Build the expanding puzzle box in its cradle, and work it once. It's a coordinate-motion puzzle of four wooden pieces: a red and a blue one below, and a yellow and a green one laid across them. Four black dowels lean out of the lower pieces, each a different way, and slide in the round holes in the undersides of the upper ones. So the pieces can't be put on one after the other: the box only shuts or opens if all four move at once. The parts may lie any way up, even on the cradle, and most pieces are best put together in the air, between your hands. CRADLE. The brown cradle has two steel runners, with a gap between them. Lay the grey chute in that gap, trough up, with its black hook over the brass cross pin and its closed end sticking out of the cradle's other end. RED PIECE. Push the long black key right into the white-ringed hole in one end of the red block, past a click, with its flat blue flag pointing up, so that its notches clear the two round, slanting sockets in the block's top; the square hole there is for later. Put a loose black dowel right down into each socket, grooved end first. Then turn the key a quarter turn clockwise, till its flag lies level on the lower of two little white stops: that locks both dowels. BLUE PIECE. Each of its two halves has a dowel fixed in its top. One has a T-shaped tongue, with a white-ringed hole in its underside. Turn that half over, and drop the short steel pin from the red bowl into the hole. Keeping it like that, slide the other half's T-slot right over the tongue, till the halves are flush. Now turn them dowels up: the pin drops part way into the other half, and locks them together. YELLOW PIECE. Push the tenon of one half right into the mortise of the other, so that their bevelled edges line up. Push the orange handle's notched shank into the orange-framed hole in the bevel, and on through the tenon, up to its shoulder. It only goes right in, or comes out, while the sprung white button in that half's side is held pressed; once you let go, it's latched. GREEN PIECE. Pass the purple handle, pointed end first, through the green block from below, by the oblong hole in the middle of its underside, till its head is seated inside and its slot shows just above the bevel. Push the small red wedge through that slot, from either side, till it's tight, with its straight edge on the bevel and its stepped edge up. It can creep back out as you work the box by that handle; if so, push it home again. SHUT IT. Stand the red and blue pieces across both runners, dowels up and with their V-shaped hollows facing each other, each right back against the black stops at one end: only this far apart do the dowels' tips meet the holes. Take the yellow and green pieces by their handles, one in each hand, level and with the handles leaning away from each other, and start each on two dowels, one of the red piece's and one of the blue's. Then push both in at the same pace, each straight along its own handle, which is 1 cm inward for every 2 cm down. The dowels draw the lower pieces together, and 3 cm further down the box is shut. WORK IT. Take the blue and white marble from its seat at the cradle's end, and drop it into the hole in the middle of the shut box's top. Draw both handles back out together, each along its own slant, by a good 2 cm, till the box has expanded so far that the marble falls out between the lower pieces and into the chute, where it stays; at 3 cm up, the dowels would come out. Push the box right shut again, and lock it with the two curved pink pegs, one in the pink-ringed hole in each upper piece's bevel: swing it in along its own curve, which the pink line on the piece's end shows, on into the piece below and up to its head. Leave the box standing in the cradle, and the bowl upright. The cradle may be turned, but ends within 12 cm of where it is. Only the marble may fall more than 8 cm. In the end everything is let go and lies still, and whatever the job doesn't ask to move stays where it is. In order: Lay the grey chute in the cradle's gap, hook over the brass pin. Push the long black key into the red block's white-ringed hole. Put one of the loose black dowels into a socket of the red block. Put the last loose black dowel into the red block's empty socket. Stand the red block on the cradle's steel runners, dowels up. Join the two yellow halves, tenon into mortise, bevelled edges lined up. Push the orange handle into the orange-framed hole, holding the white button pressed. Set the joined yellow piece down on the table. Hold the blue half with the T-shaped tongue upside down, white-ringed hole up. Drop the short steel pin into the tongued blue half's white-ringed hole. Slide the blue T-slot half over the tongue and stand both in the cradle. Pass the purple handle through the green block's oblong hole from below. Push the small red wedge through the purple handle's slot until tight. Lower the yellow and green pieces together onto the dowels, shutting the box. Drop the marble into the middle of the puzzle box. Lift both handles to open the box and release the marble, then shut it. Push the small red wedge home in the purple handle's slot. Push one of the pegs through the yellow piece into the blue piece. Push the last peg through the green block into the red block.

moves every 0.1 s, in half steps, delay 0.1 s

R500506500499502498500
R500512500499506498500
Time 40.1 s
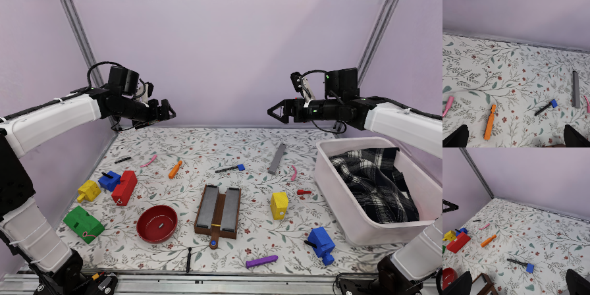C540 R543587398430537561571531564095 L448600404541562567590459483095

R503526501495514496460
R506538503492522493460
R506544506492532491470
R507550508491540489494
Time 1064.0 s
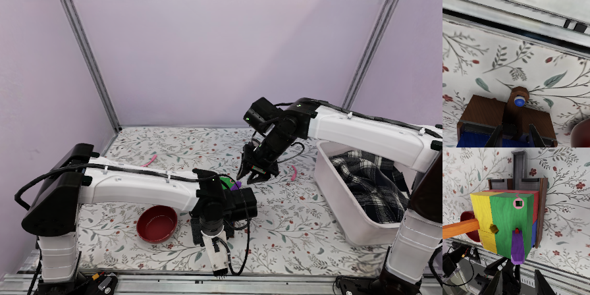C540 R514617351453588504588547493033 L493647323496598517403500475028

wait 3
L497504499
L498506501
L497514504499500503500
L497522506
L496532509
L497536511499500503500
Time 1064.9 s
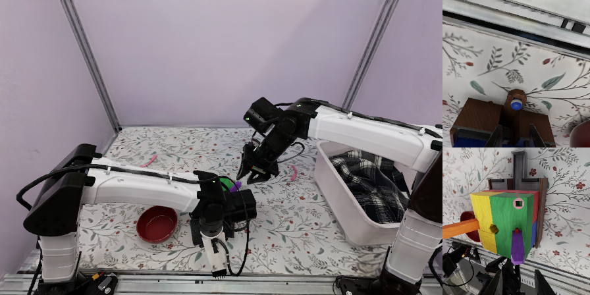C540 R514617351453588504588547493033 L492649323494598517403499475028

L503524510
L508522509
L506518506
L506518506
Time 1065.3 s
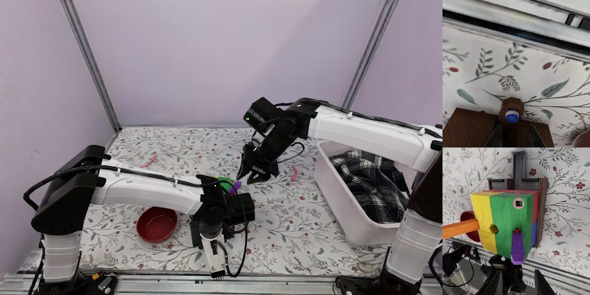C540 R514617351453588504588547493033 L491654324492598516403496475028

L506518506
L506520506
L504514507
L503512505
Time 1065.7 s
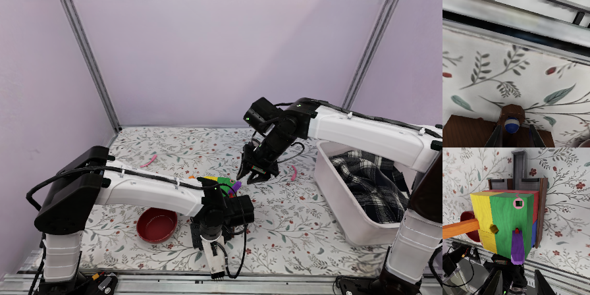C540 R514617351453588504588547493033 L490657325492598516403496475028

L506508506
L505508504
L505506504
L502504503
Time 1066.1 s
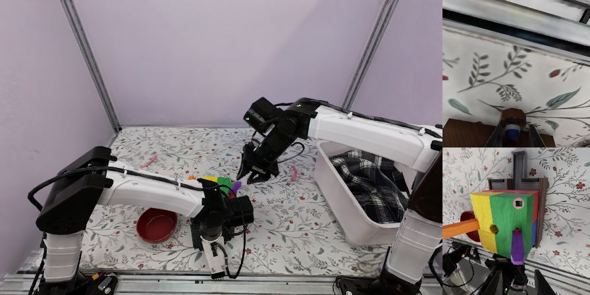C540 R514617351453588504588547493033 L491658325493598516403497475028

L502502503
L502502503
L504502503
L504502503
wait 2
L501500502502500499473
L501500502502500499473
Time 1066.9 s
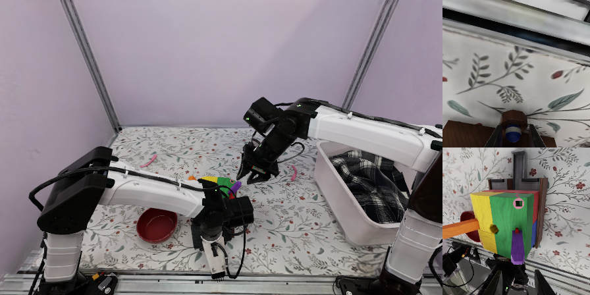C540 R514617351453588504588547493033 L491658325493598516403497475028

L498500501500500500487
L498500501501500502488
L497500499501500502488
L498500501500500500488
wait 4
R509496500 L498494501
R519492501 L497486499
R544482501 L498468501
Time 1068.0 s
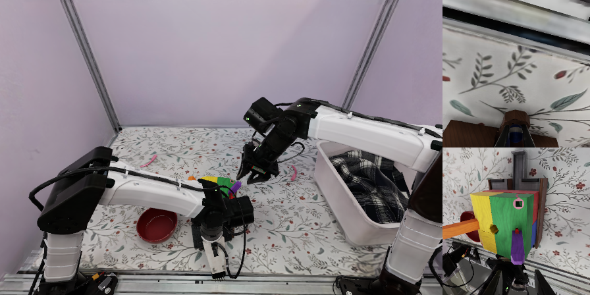C540 R514617351453588504588547493033 L491658325494598516403498475013

R566472495 L498452501500498500490
R584462487 L505422504500492496490
R593458478 L510394506500486491490
R568472474497494499500 L516402505499488487490
